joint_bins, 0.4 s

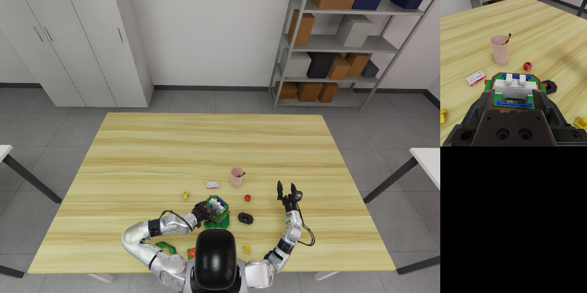R joints -21 -29 -41 -5 39 41 21, 375 -322 262, 100 1 8, -4 94 34, 66. L joints -71 74 -58 -45 67 -26 -41, 277 23 230, 66 -54 -52, -62 -78 2, 50. Camera -130 5 1116, 65 -2 -76, 0 -100 3

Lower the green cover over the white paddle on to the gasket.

128 128 128 128 128 128 128 200 117 161 132 121 22 139 85 209
